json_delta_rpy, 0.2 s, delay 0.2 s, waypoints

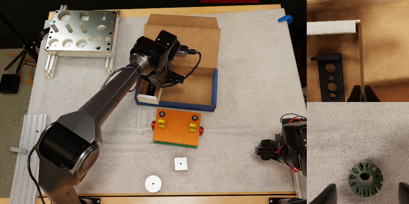R 175 -264 78, 37 0 -93, -2 -100 -1, 58. L 375 58 100, 14 -5 -99, -21 -98 2, 2. Camera 11 33 853, 37 6 -93, 0 -100 -7

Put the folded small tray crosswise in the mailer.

{"right": {"position": {"x": -0.2, "y": 0.2, "z": 0.1}, "rotation": {"roll": -0.2, "pitch": 0.1, "yaw": 0.1}}, "left": {"position": {"x": 11.7, "y": 0.4, "z": 8.8}, "rotation": {"roll": 1.0, "pitch": -1.1, "yaw": 3.1}, "grip": 0.00}}
